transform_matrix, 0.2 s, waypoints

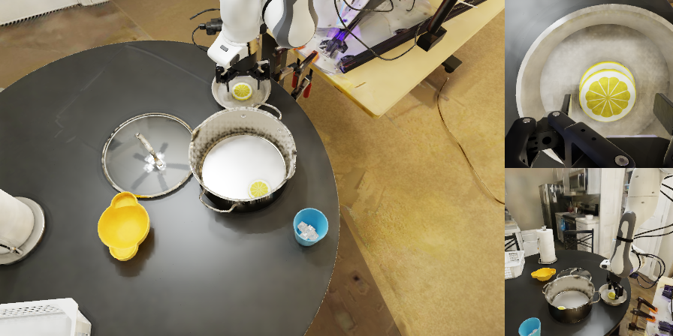R 332 19 27, 0 0 -100, -80 60 0, 82. Camera 768 547 904, -29 -33 -90, -74 67 0
matrix: -0.604 -0.797 0.002 0.332 -0.797 0.604 -0.003 0.019 0.001 -0.004 -1.000 0.027; gripper: 0.082

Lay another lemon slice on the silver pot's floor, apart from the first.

matrix: -0.595 -0.804 -0.005 0.335 -0.804 0.595 0.001 0.017 0.003 0.004 -1.000 0.020
